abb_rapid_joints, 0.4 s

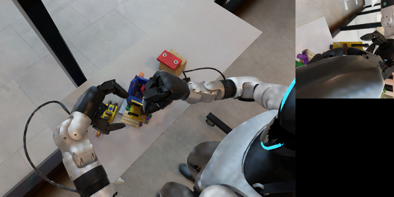R joints -31 -33 45 -19 -30 2 -23, 266 57 233, 15 88 -44, 26 40 88, 6, tips -19 83 125, -18 95 121, -51 43 53. L joints -61 60 -44 22 -37 -12 -48, 300 104 262, -59 -59 -56, 63 -77 15, 65, tips 22 40 129, 20 110 127, 47 33 51. Camera 134 191 719, 28 -30 -91, -73 -68 0
T_ROB_R: MoveAbsJ [-30.8,-32.9,45.1,-19.0,-30.3,2.3,-23.4], vmax, fine, tool0;
T_ROB_R: g_MoveTo 6.2;
T_ROB_R: Set_thumb [-18.9,83.1,125.0];
T_ROB_R: Set_index [-18.4,94.8,120.6];
T_ROB_R: Set_middle [-50.6,42.7,53.3];
T_ROB_L: MoveAbsJ [-61.4,59.7,-44.4,22.4,-36.7,-12.0,-47.5], vmax, fine, tool0;
T_ROB_L: g_MoveTo 64.7;
T_ROB_L: Set_thumb [21.8,39.5,128.6];
T_ROB_L: Set_index [20.4,109.7,127.0];
T_ROB_L: Set_middle [47.2,33.2,50.8];

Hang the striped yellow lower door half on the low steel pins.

T_ROB_R: MoveAbsJ [-27.5,-47.3,48.5,-24.4,-47.8,-1.6,-24.4], vmax, fine, tool0;
T_ROB_R: g_MoveTo 0.0;
T_ROB_R: Set_thumb [-19.0,82.5,125.3];
T_ROB_R: Set_index [-18.6,95.4,120.8];
T_ROB_L: MoveAbsJ [-46.8,78.6,-38.9,21.3,-43.8,-9.3,-37.6], vmax, fine, tool0;
T_ROB_L: g_MoveTo 70.9;
T_ROB_L: Set_thumb [21.8,39.7,128.6];
T_ROB_L: Set_index [20.3,109.4,127.0];
